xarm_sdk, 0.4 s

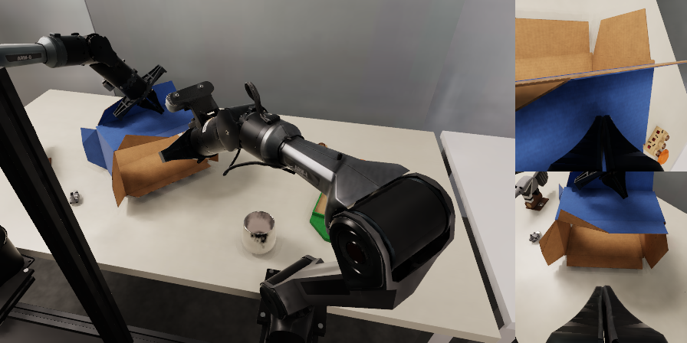R 205 -63 233, 53 59 -61, 75 -66 1, 0. L 424 112 167, 42 -36 -84, 63 -55 55, 0. Camera -316 -294 630, 75 15 -64, 20 -98 1
right.set_servo_cartesian([205.5, -62.8, 232.8, 179.3, -52.8, 49.1])
right.set_gripper_position(0)
left.set_servo_cartesian([424.2, 111.9, 167.4, 146.7, -0.1, 49.3])
left.set_gripper_position(0)

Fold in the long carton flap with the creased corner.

right.set_servo_cartesian([206.2, -61.9, 235.7, 179.5, -53.6, 49.0])
left.set_servo_cartesian([422.4, 112.6, 145.0, 147.2, -0.3, 48.7])
